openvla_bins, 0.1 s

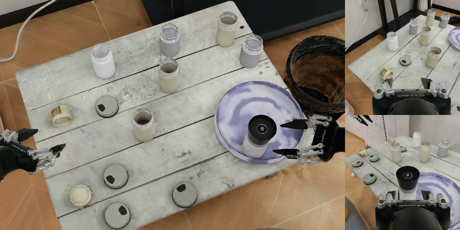R 233 50 918, -76 1 65, 37 -82 44, 62. L -251 47 862, 33 -23 92, 88 42 -21, 67. Camera 1265, 0 -46 -89

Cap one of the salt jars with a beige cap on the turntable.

126 121 120 125 127 126 158 127 127 134 129 123 121 169
